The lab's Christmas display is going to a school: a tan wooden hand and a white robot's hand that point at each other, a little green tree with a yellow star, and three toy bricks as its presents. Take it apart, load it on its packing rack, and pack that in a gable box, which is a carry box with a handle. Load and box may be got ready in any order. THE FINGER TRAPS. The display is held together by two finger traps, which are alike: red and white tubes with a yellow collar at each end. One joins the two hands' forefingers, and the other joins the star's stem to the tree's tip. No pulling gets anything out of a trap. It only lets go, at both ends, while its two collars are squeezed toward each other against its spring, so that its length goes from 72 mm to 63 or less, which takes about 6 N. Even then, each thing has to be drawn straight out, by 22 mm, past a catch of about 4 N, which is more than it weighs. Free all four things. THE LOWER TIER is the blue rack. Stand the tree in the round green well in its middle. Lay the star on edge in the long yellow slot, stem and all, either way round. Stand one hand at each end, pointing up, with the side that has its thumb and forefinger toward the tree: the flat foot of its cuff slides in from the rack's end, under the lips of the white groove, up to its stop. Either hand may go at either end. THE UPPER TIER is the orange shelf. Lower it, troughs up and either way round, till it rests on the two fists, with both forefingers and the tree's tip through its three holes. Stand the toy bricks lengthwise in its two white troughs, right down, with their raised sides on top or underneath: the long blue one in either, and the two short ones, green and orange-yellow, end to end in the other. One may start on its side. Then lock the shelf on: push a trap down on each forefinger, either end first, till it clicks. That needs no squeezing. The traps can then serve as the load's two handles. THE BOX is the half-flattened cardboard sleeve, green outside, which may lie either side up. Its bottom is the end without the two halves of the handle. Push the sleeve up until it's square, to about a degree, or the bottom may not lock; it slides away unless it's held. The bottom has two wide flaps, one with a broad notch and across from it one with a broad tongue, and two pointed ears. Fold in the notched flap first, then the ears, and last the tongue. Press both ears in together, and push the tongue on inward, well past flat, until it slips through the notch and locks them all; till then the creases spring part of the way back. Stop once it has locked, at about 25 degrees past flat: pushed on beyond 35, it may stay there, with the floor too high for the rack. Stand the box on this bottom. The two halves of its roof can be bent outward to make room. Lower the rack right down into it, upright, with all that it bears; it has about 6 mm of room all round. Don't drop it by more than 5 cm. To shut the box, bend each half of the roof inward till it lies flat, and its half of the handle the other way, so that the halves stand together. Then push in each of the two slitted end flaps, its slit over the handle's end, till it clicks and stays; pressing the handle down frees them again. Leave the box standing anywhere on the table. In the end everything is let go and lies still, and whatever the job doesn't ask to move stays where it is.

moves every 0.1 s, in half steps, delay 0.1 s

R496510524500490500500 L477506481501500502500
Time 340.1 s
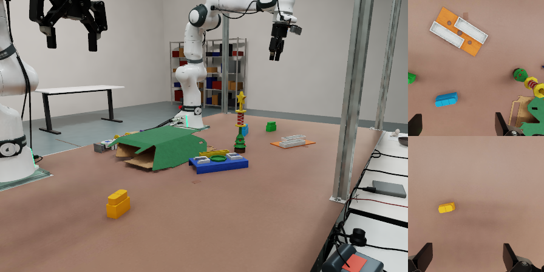C514 R429499402495600501446498416089e341436478 L584501618488599505449498414089e500439688

R490518548500478500500 L454510463503502505500
R484526570502470499500 L432516446504502507500
R485516563499476498500 L441512454504502507500
R479514569498474497500 L437514454505502509500
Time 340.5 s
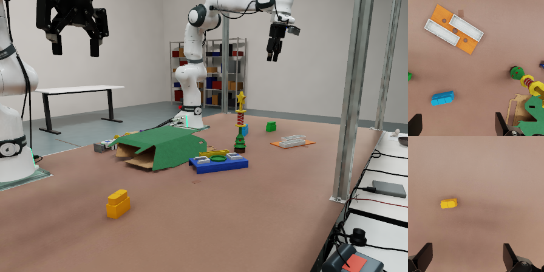C514 R429503407494600502453499412089e340436480 L579503614487599507448499414089e499439687

R477514573499470494500 L434514454506500510500
R474520579499466494500 L427514449506500510500
R476516564498474497500 L442510458504500510500
R476518568498474497500 L440510455504500510500
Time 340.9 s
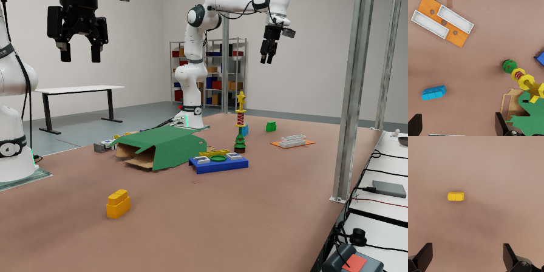C514 R427506416494600501466499406089e335434484 L570505607484598510447500415089e499439685

R477518570500470496500 L436510452504500510500
R477522577500466496500 L427510446505500511500
R481516561499474494500 L442506458505500509500
R480518566499474494500 L440508455505502509500
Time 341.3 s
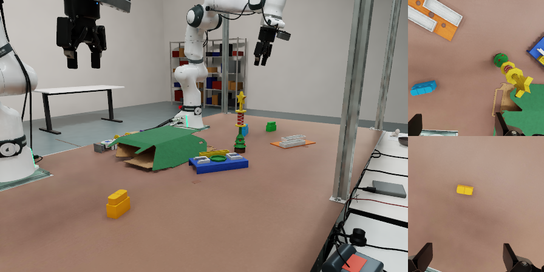C514 R425509425494600501480500402089e329434489 L561508600481598512447500415089e499440683

R478518572499470494500 L439508450505502511500
R477522582500466496500 L430510442505500511500
R475524590501464495500 L425516435506500513500
R476526595500462493500 L424520434507500512500
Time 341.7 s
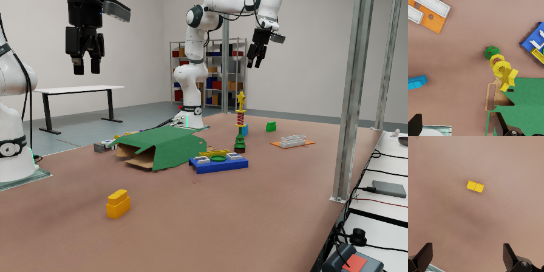C514 R423513434494600500495500400089e323433493 L552510593478597514446500416089e499441680

R476526592500464493500 L425522435507502512500
R476526595502464492500 L428526436506502510500
R476526595502462492500 L429528438505502511500
R476524592504464491500 L431528441505500511500
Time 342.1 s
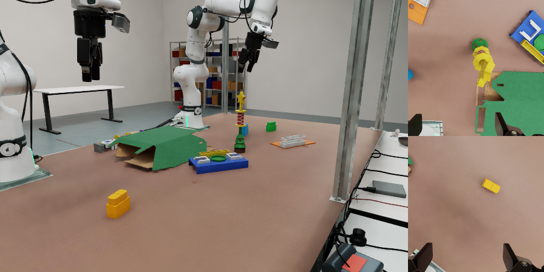C514 R420517447494600499513500401089e316434497 L541515584475595518445501417089e501443675

R476524592504464491500 L433532440504500510500
R477524593503464493500 L435536439504500510500
R476524592503464493500 L436538438502500508500
R477526593503464493500 L437544435502500508500
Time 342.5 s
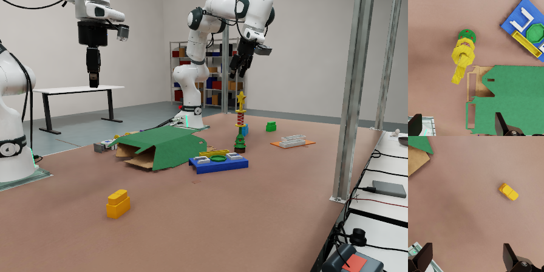C514 R417522459494600499532501405089e310435499 L531521577472594521444501417089e502446669

R479526592502462492500 L439548434502498508500
R478524591504464491500 L440548436501498509500
R477524589504464491500 L441552438501498509500
R477524589505464492500 L442556439500500507500
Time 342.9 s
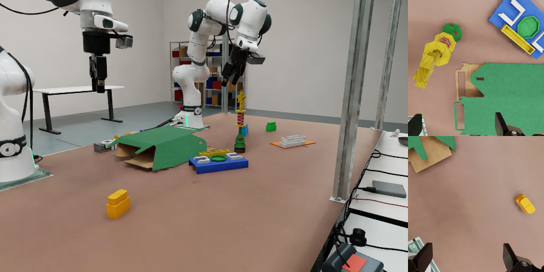C514 R415527472495600499549502413089e304437500 L522529569469592523443502418089e503450664

R476524587503464493500 L443556441501500506500
R479524588503464493500 L443560441501498506500
R480524587503464493500 L446562442501498506500
R481524584505464492500 L447564441501498506500
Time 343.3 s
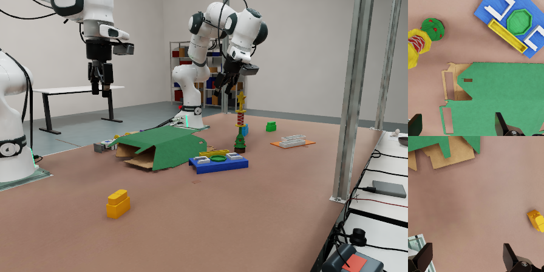C514 R412531484495600499564502423089e299438500 L513539562467591524443501418089e504454658

R485516560505474492500 L463544455
R487516559503474493500 L463544455
R488516561503472493500 L462546453500500504500
R488520573503468493500 L454552448
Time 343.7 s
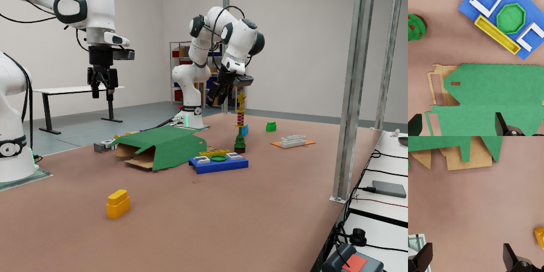C514 R411535493496600498575502434089e297439499 L507548557465590526443501418089e505459652

R489514558503476493500 L462540457
R489516558505474492500 L460546454
R490516560506472494500 L459550452499500503500
R491520569506468494500 L456558447502500503500
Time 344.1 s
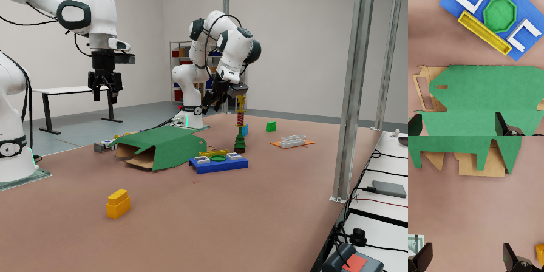C514 R410538501496600498584502445089e296439498 L500556552464589526442501418089e505464647

R491514555504476495500 L468544459
R493516558504474495500 L465550454
R495520561504472495500 L465554451
R496524570505466497500 L460560447500500500500
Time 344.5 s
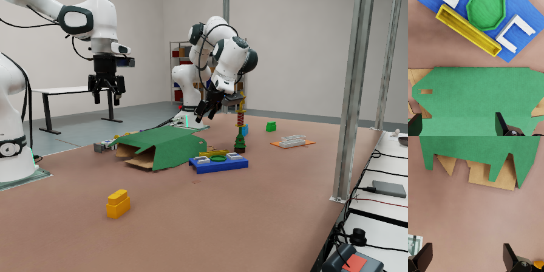C514 R409541508498600498590501457089e296439496 L494564547462588527442500418089e504471641

R497520556505476497500 L469546458
R496524559504474500500 L468552456500500500500
R498526562504472500500 L468556452500500500500
R500530573504468500500 L463564447502502499500
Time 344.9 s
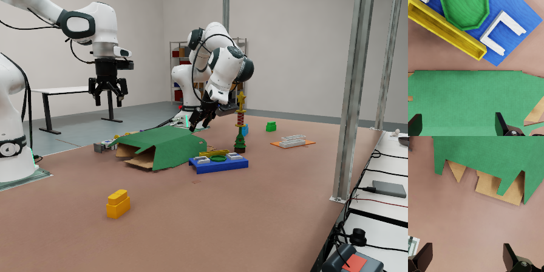C514 R408544516499600497596500471089e297438495 L488572542460587528442500418089e503478636

R499526559504476500500 L473550456
R498526562504474500500 L474556457
R498528567504470500500 L473562460502502499500
R497530572505466501500 L473566460
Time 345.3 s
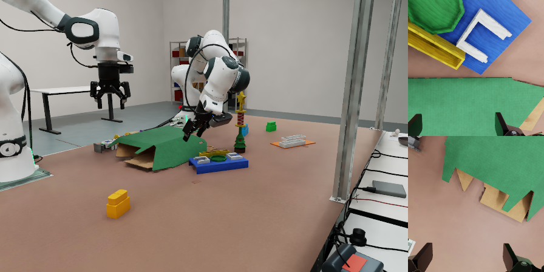C514 R408548524500600497599500484089e300437495 L482580536459587528442499419089e501488631

R497534579505466501500 L482578471
R498534581505464501500 L492590479
R498532581505464501500 L501596486
R498534588505460501500 L507568489
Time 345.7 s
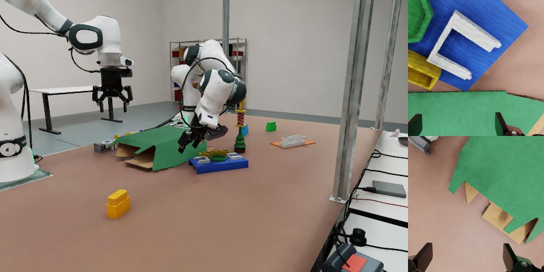C514 R407552533501600497600499502089e305436494 L477592533458586529442499419089e499499627

R498536597505458501500 L509538488
R500528584504466502500 L511512487
R501530586504464502500 L512498488499502494500e491516496
R503532590504460502500 L511494491499504494500
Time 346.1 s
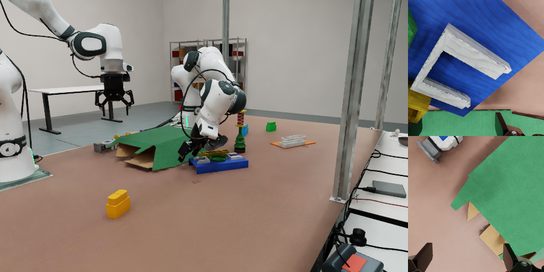C514 R406557544501600498598499522089e311435496 L477599532457585529442499418089e498505626

R504526575503466501500 L509498495500504496500
R502530581501462502500 L507500500501504495500
R504532584500458500500 L505502501
R506528571500464500500 L507502503502504496500
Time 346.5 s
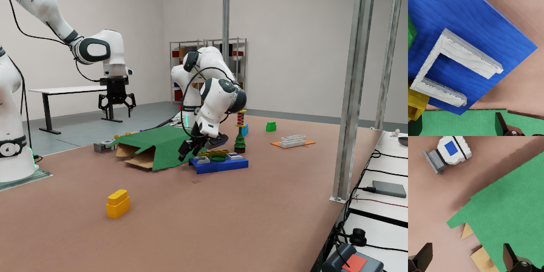C514 R405562555501600499592500539089e319434498 L478598531457586528443498418089e498505625

R506532576498462501500 L507502503
R507534580497458499500 L507502503
R508528570499464498500 L507502503
R506532579499462498500 L507502503
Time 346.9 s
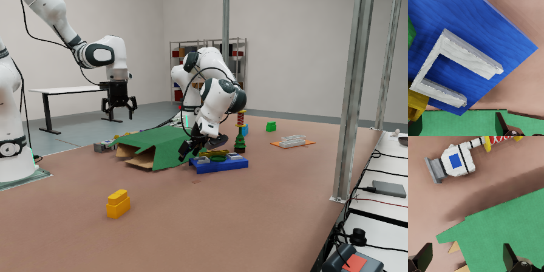C514 R404566565501600499583500555089e327434501 L478599531457586528443499418089e497506625

R506534583499458498500 L507500503501504495500
R507528573499464498500 L507500503501504495500
R505538577500462500500 L507500503501504495500
R505544574500462500500 L507500503
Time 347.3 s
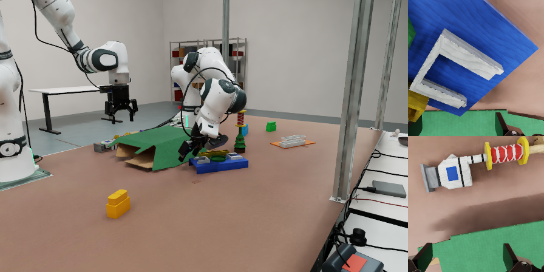C514 R404571575502600499572500570089e336435505 L477599531457586528443499418089e497506625

R506540564500468500500 L507500503
R506546548500478500500 L507500503
R507546531500486500500 L504500502
R508544521500492500500
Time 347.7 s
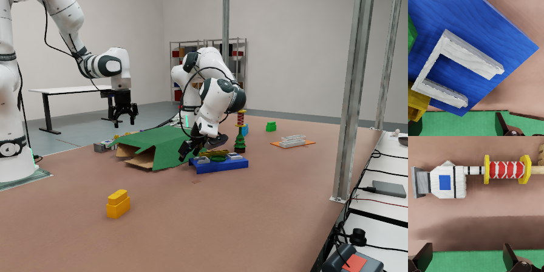C514 R403577582501600499561500579089e345438509 L478599531460587529441500419089e497506625

R508538514
R510532513
R511526510
R512522509
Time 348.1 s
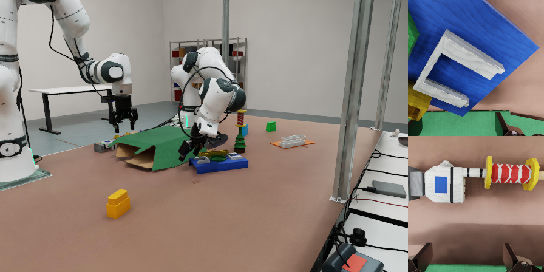C514 R403583584500600499559501581089e350440511 L478599531460587530441500419089e497506625

R511520510
R511520510
R509518511
R508514509
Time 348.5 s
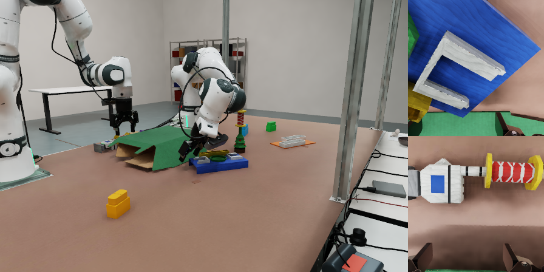C514 R403586584500600499559501581089e353441512 L478599531460587530441501419089e497506625

R508508509
R510504508
R510502508
R510500508
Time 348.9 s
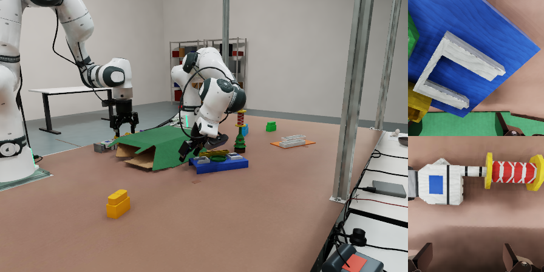C514 R403587584500600499559501581089e354442512 L478599531460587530441501419089e497506625

R507502507
R506502506
R505502504
R505502504
R505502504
R503502505
R503502505
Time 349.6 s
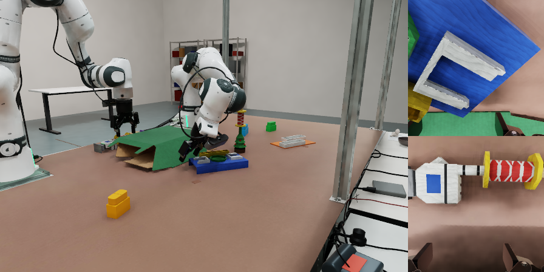C514 R404587584501600499559501581089e354442512 L478599531460587530441501419089e497506625

R503502505
R503500505
R504500502
R504500502
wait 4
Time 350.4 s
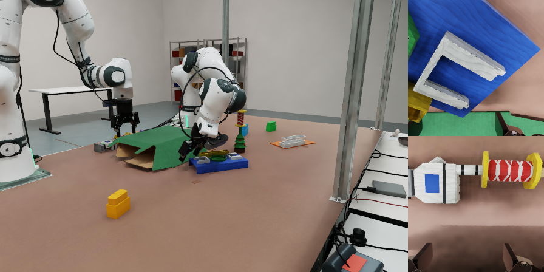C514 R404587585501600499559500581089e355442513 L478599531460587530441501419089e497506625

hold
hold
hold
hold
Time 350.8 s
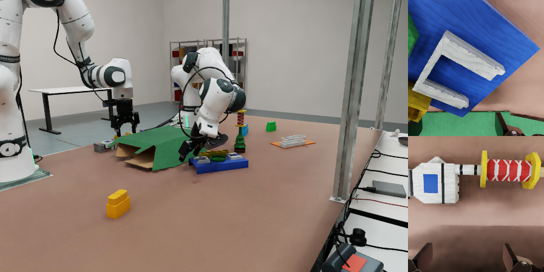C514 R404587585501600499559500581089e355442513 L478599531460587530441501419089e497506625

R506502499 L494510506
R513506494 L484520512
R516508492 L478530518
R520508490 L473536521
R525498487 L480524517
R531488481 L491508512
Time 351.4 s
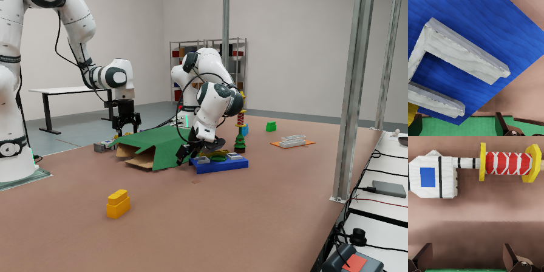C514 R407588584502600498560500580089e356443513 L475604533459586530441501419089e497506625

R537478475 L501496509
R538470470 L504490507
R540466462 L504494507
R540462454 L504498510
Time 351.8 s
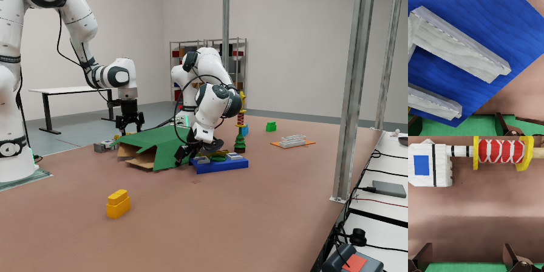C514 R412587583503600499560499580089e357443512 L474604533460586530441500419089e497505625

R541458452 L500502512
R541456449 L496504512
R539458448 L494506513
R534464451 L493508516
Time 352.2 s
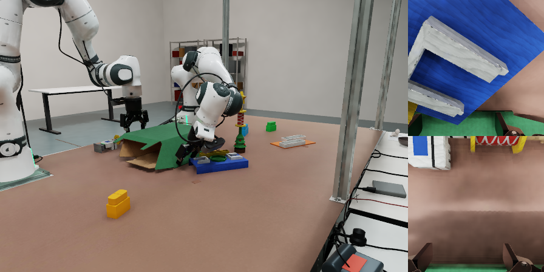C514 R418584579503600499560498580089e357442510 L476603532460587529441500419089e497505625

R528468455 L490510518
R517474462 L490512518
R513476464 L488512519
R510478466 L487512517
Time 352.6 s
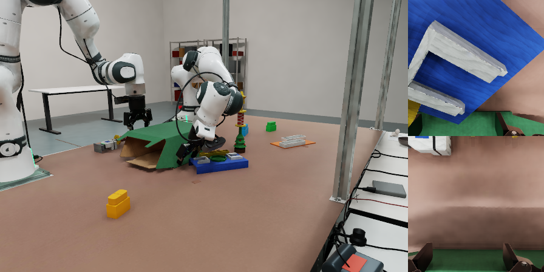C514 R422582576504600499560498580089e357442509 L476602532461587529441500419090e497504625

R510478466 L487512517
R511478465 L487510517
R511478465 L488510515
R508478467 L489508513
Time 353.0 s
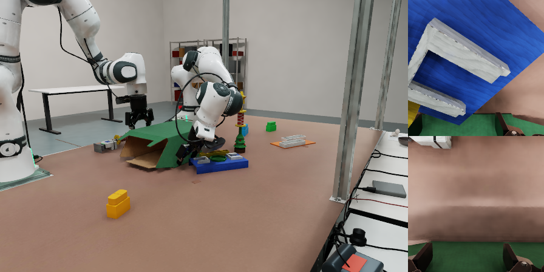C514 R425582574504600499559498581089e357442508 L476603533461587529441500419090e497504625

R502480473 L489508513
R497480476 L490506511
R494480478 L490506511
R492482479 L490504511
